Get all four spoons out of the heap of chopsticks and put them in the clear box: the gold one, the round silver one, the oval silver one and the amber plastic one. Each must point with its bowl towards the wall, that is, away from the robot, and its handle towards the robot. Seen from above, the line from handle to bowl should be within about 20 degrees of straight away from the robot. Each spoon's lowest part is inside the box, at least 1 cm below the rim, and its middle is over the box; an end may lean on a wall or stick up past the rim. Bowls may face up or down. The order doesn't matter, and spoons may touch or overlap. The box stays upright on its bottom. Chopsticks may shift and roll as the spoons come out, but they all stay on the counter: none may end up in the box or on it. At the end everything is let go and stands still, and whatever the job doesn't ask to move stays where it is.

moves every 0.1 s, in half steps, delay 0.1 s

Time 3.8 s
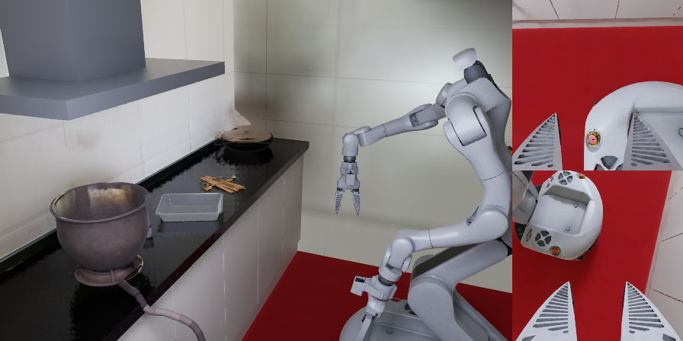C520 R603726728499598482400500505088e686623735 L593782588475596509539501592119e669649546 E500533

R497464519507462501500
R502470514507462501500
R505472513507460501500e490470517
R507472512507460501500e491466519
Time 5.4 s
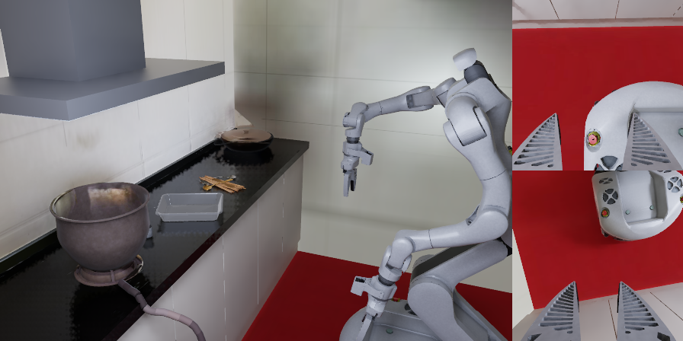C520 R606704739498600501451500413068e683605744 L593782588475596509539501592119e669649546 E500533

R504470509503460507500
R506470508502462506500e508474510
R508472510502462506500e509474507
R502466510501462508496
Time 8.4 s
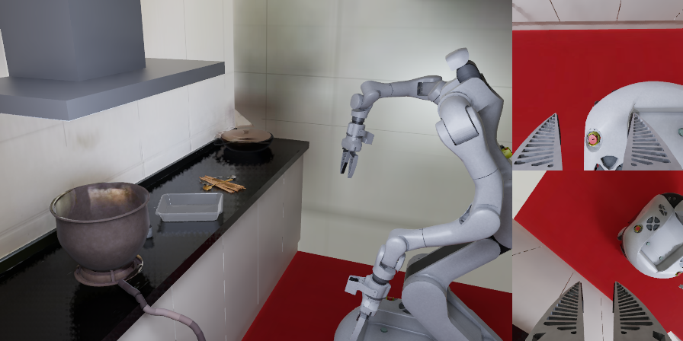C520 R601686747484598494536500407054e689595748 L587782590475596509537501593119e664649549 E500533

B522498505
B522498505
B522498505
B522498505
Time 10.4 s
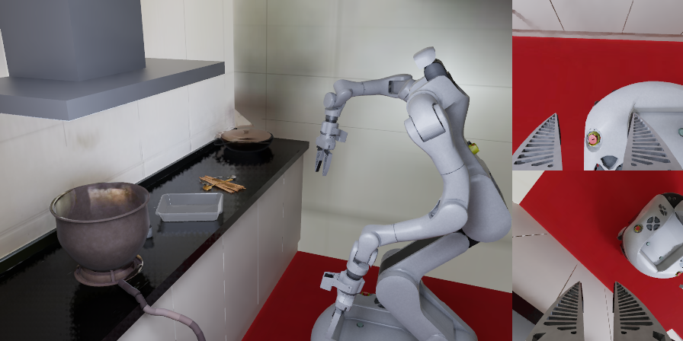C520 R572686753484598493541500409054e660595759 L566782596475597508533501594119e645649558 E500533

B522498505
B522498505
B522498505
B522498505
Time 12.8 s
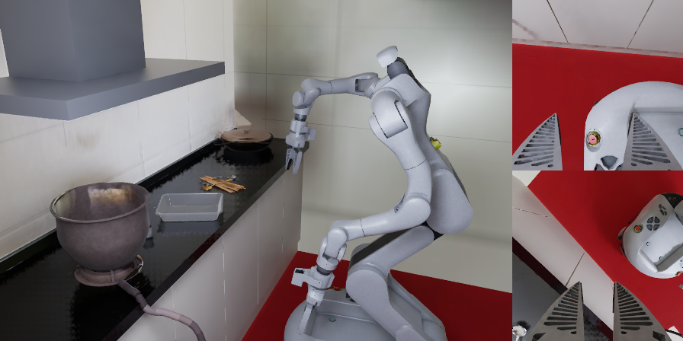C520 R538686760484598492546500411054e625595771 L541782603475597506527501596119e621649570 E500533

B522501505
B522501505
B522501504
B523500504
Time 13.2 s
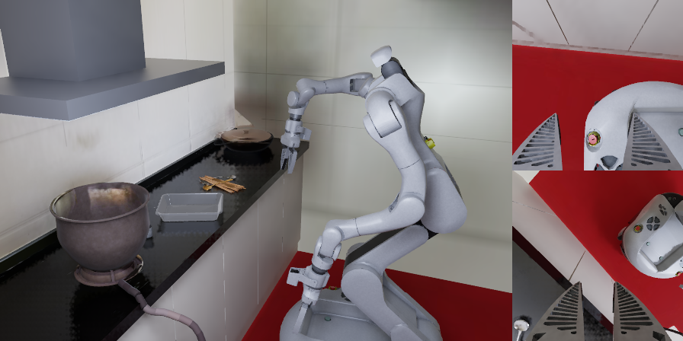C520 R532686761485598492547500412054e619595772 L536782604474597506527501596119e617649571 E500533

B523500505
B523500505
B523501505
B522501505
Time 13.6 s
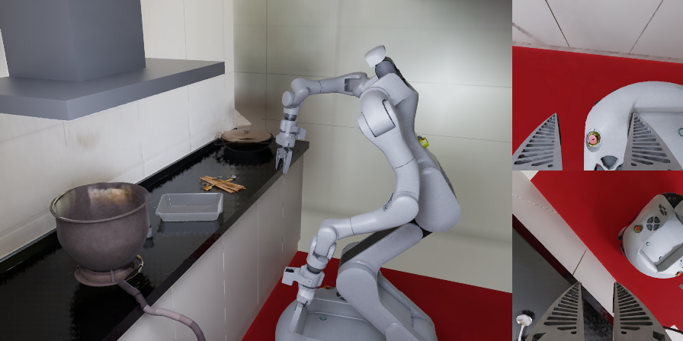C520 R526686762485598492548500412054e613595774 L532782605474597506526501597119e613649573 E500533

B522501505
B522501505
B522501505
B522501505
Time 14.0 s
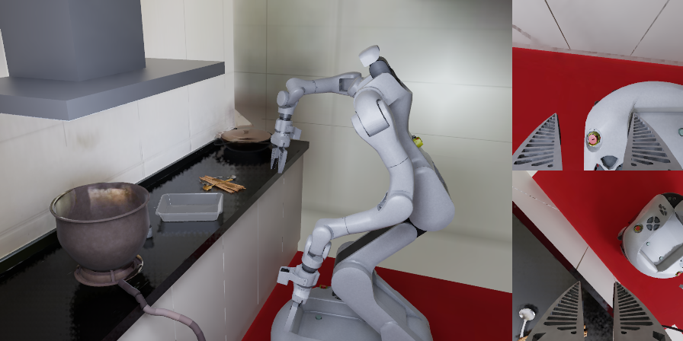C520 R520686763485598492548500413054e608595776 L528782605474597505525501597119e609649574 E500533

B523501505
B523501505
B523501505
B523501505
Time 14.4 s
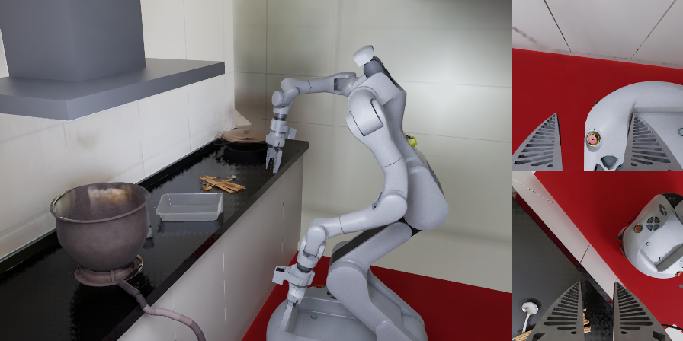C520 R514686763485598491549500413054e602595777 L523782606474597505524501597119e605649576 E500533

B522500505
B522500504
B522500504
B522501505
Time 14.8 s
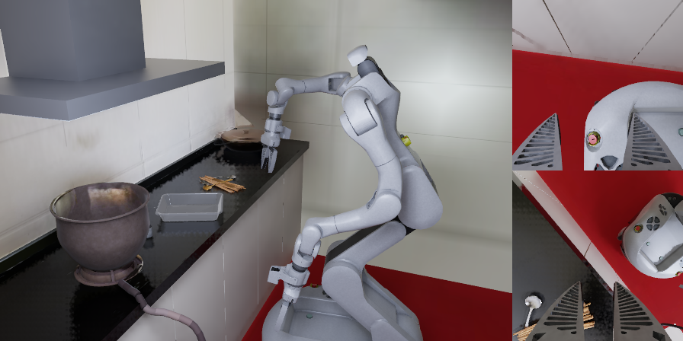C520 R509686764485598491550500413054e596595778 L519782607474597505523501597119e601649577 E500533

B523501505
B523501505
B523501505
B523501505
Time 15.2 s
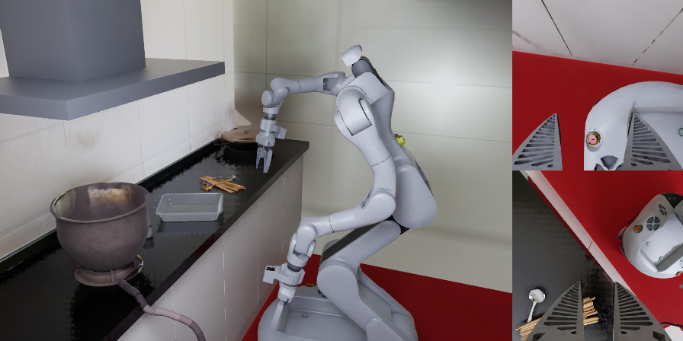C520 R503686764485598491551500414054e590595780 L515782607474597505522501598119e597649579 E500533

B523501505
B522501505
B522500505
B522500505
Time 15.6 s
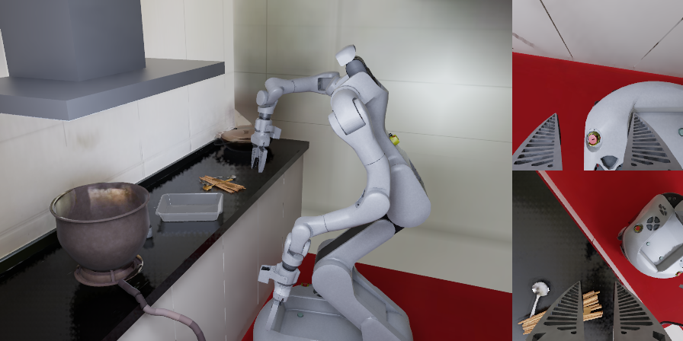C520 R497686765485598491552500414054e584595781 L510782608474597504521501598119e593649580 E500533

B522500504
B523501504
B523501505
B523501505
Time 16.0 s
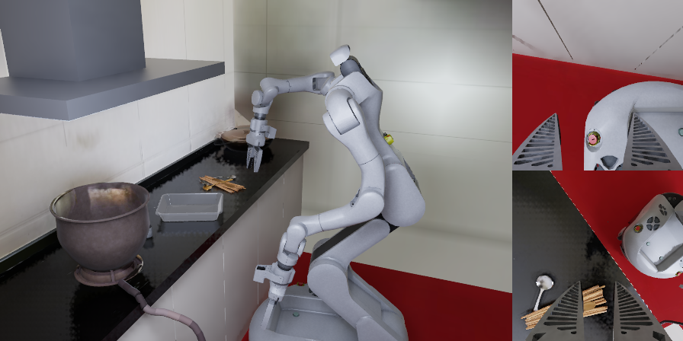C520 R491686765485598491552500415054e578595782 L506782609474597504520501598119e589649582 E500533

B523501505
B523501505
B522500505
B522500505
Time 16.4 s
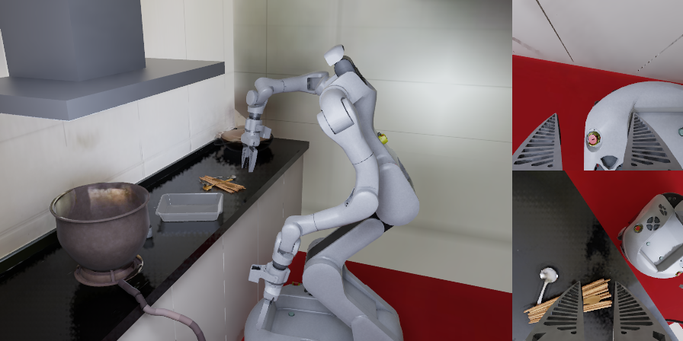C520 R485686766485598491553500415054e572595783 L501782609474597504519501598119e584649583 E500533

B522500505
B522501505
B523501505
B523501505
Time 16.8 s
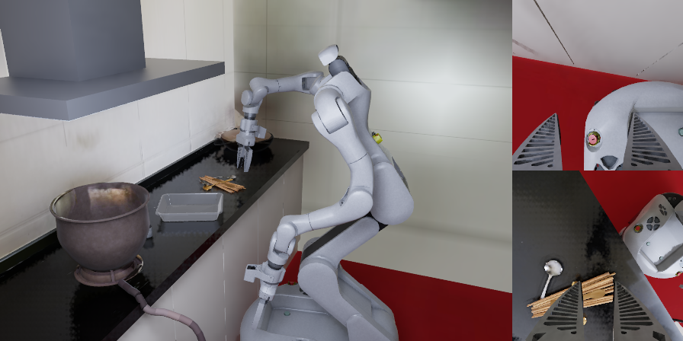C520 R479686766485598491554500416054e566595785 L497782609474597504518501598119e580649584 E500533

B523501505
B523501505
B523500505
B517501503
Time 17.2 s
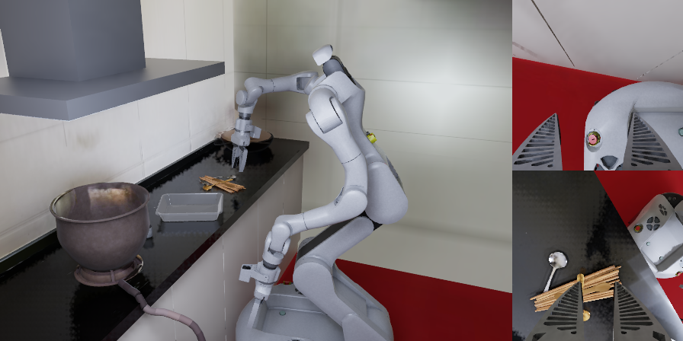C520 R473686766485598490555500416054e560595786 L493782610474597504517501598119e576649585 E500533

B512501502
B508501501
hold
hold
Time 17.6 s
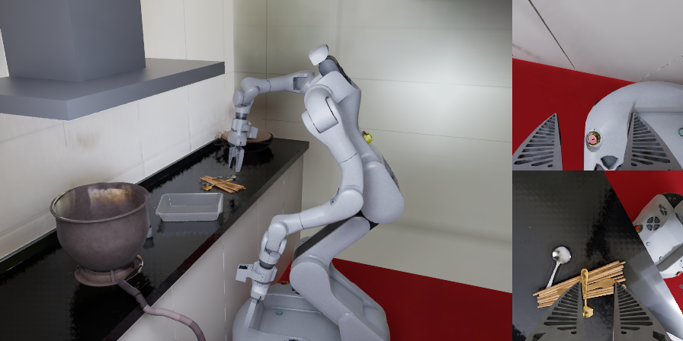C520 R471686766485598490555500417054e557595786 L490782610474597503517501599119e574649586 E500533

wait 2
R495510507500500500494
R492522512500500500494
R493528509498500500488
R497520505498500498488
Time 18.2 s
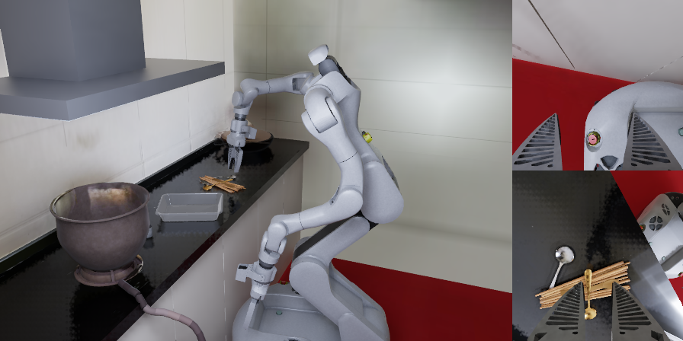C520 R469689768484598490555501417042e556597786 L490782610474597503517501599119e574649586 E500533

R497522509500500498488
R493524509500502500494
R492526512
R495522509
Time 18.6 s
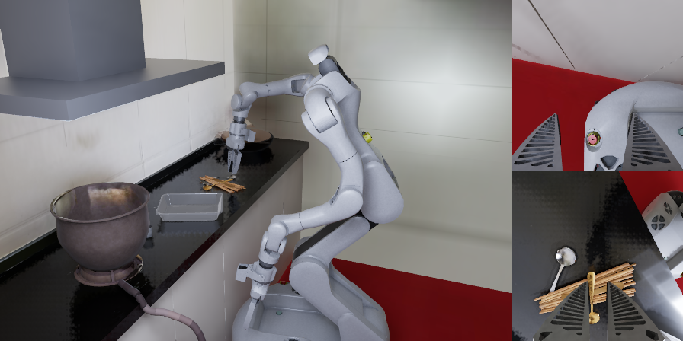C520 R468693771485598491555501416030e556599785 L490782610474597503517501599119e574649586 E500533

R495522507
R495526509
R493528509
R497522507
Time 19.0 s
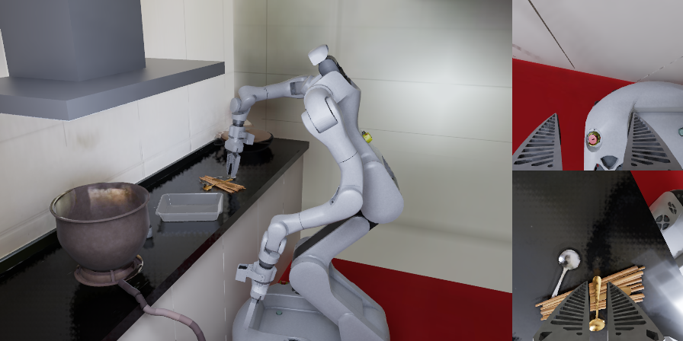C520 R466697773485598491555501416030e555601785 L490782610474597503517501599119e574649586 E500533

R500522500
R502526500
R502526500
R502524502e501522494
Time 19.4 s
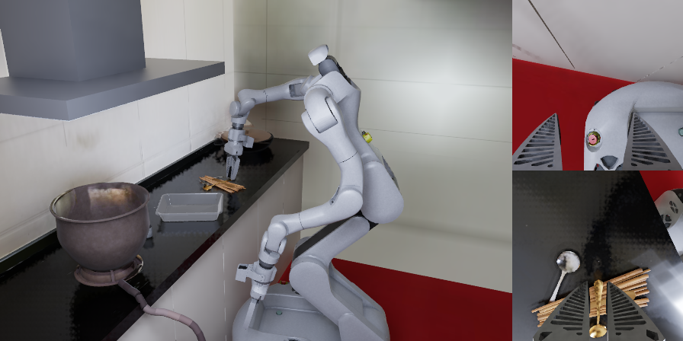C520 R466701773485598490555500416030e555603784 L490782610474597503517501599119e574649586 E500533

R502518502e501520494
R511522494
R506510499
hold
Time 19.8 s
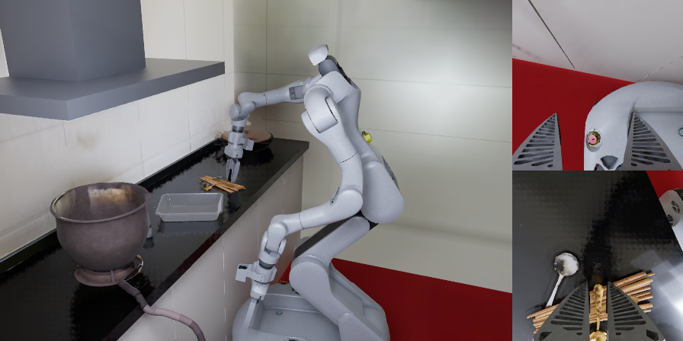C520 R466704773485598490555500416030e555606783 L490782610474597503517501599119e574649586 E500533

R500502502500500500494
R500502502500500500494
R500502502500500500488
R500500500500500500488
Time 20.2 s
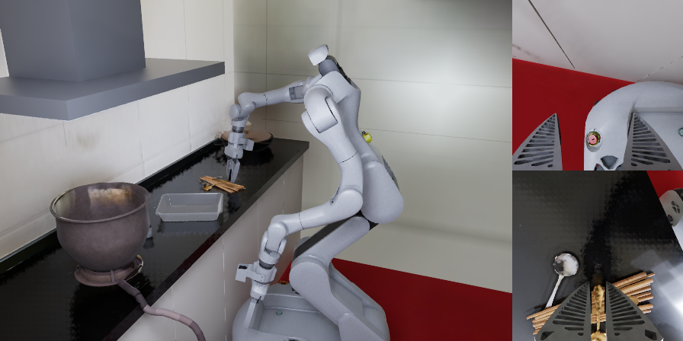C520 R466704773485598490555500416018e555606783 L490782610474597503517501599119e574649586 E500533

R500500500500500500492
R500500500500500500494
R500500500500500500495
R500500500500500500495
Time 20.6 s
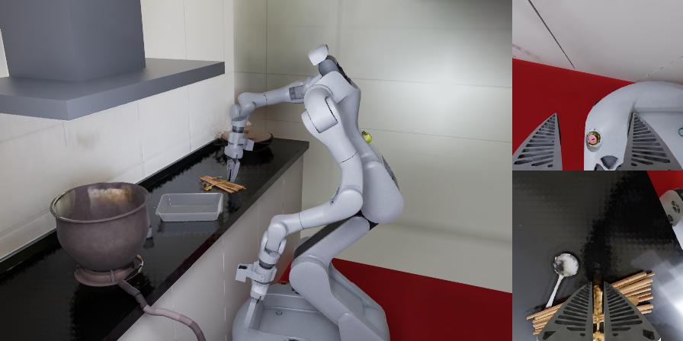C520 R466704773485598490555500416016e555605783 L490782610474597503517501599119e574649586 E500533

R500488500500500500504
R500474500
R491442483
R484418466
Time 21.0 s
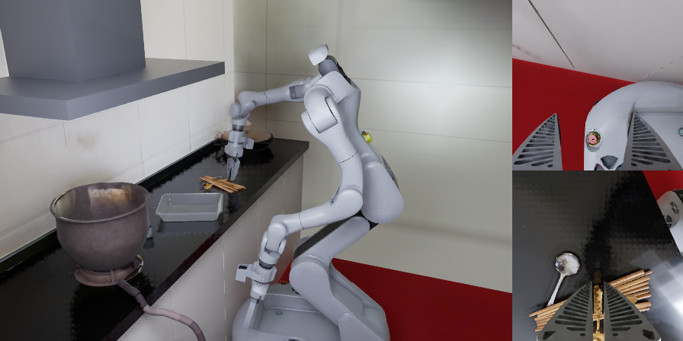C520 R466699772486598490555500417016e554604784 L490782610474597503517501599119e574649586 E500533

R479408459
R477408459
R482442477
R476464502503500506500
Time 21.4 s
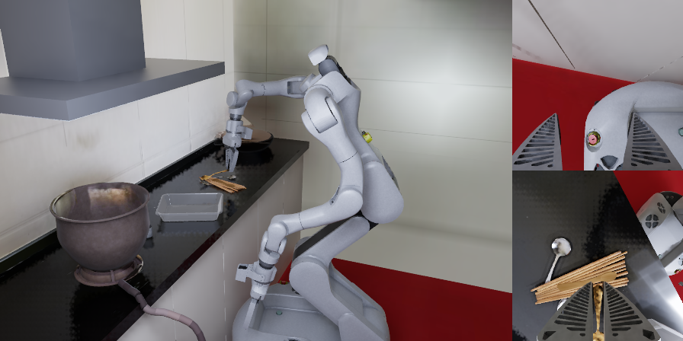C520 R463684764486598489555499417016e549600784 L490782610474597503517501599119e574649586 E500533

R495492505
hold
hold
hold
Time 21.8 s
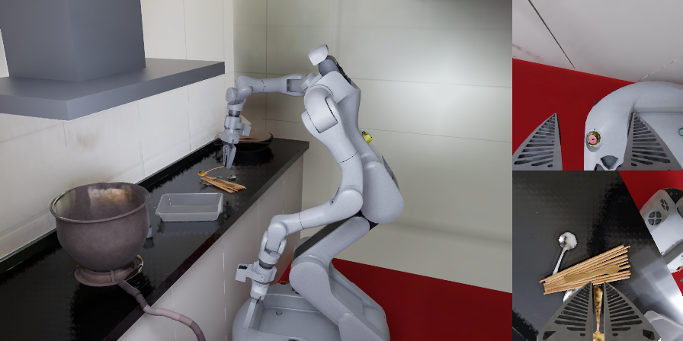C520 R463683765485598490555500417016e548599785 L490782610474597503517501599119e574649586 E500533

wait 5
R499502494e498500500
R493504481496498501500e494500499
R483504460492494503500e489502498
R475510437491490506500e483504497
R468510418489488506500e477502496
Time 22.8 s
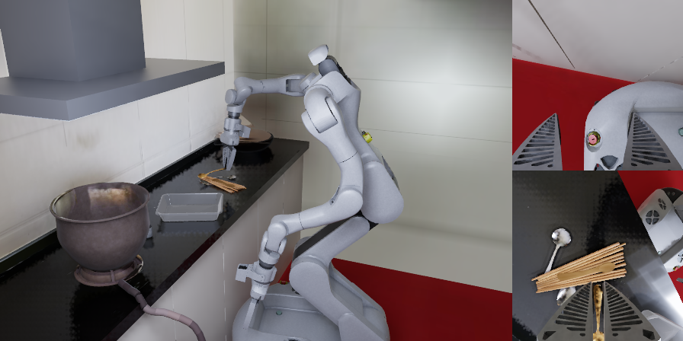C520 R462686758485598486558497418016e546599784 L490782610474597503517501599119e574649586 E500533

R459504402485488509500e471498495
R448496389484488511500e466494494
R450492385484490511500e462492494
R449482379482492513500e462486492
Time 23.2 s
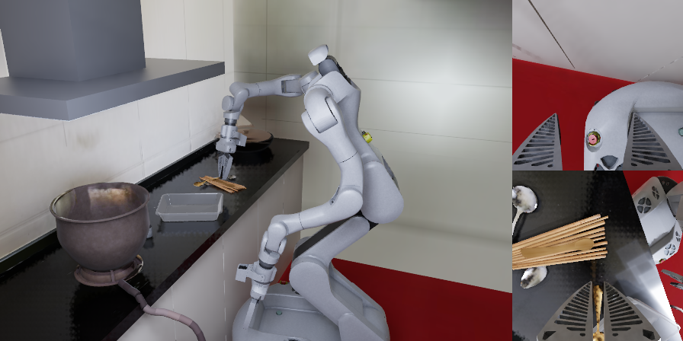C520 R457689736484595474564490424016e541598783 L490782610474597503517501599119e574649586 E500533

R451478381482496513500e462480494
R454474388486500511500e458474493
R456470400487504508500e456470491
R457470418491508508500e460464493
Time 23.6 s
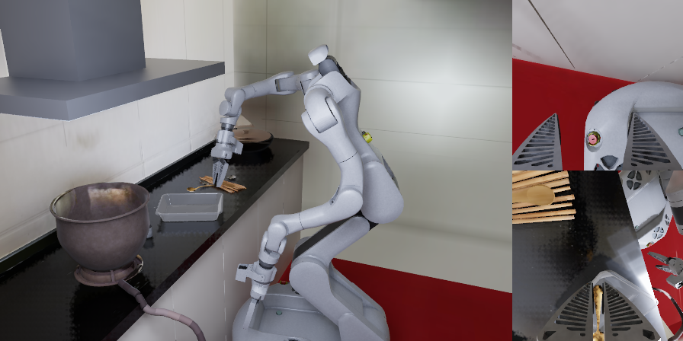C520 R453688713481591464564484425016e534594782 L490782610474597503517501599119e574649586 E500533

R463474439495514505500e464458494
R465476461499518504500e469454495
R467480485502522502500e473450497
R472484505506524501500e475448496
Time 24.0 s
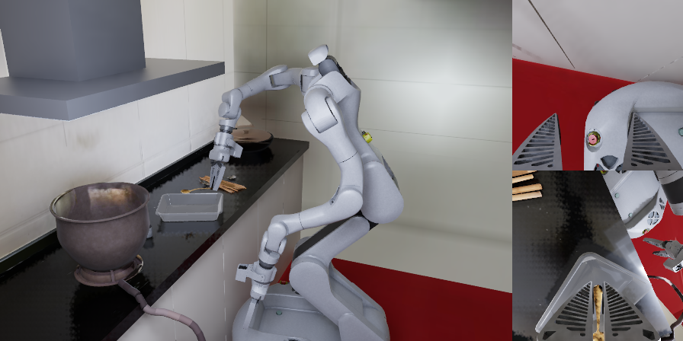C520 R451687705479591466554482418016e528586781 L490782610474597503517501599119e574649586 E500533

R474486525510526500500e481448495
R478488538514526500500e483452497
R482490548514524498500e487456496
R489492551512522498500e493460497
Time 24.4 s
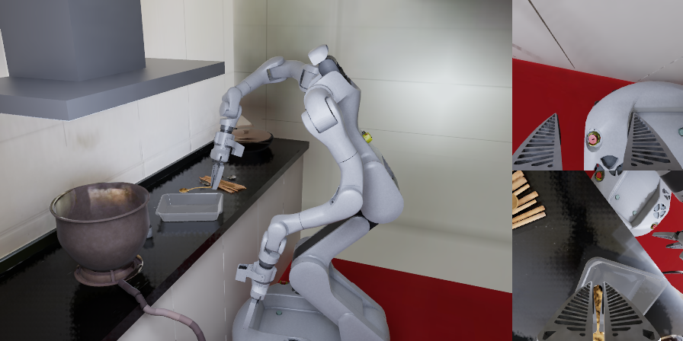C520 R451688712478595478537488408016e525577781 L490782610474597503517501599119e574649586 E500533

R488492549512520500500e496466499
R488490537510516500500e496474499
R491492520506508501500e498484498
R491494508e500494500
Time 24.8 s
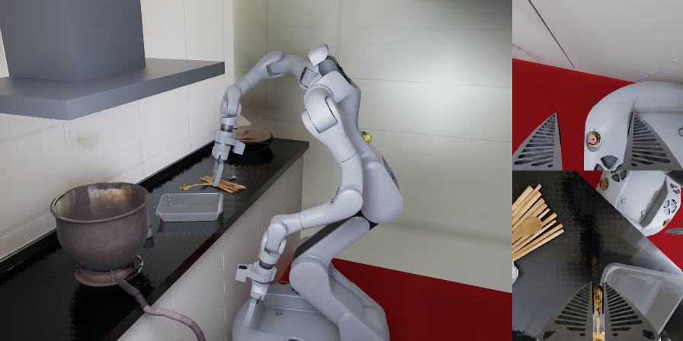C520 R451687721477597488527494404016e525572781 L490782610474597503517501599119e574649586 E500533

R492496499
R493498497
R495498497
R495498497
R493498497
R495498497
R496498499
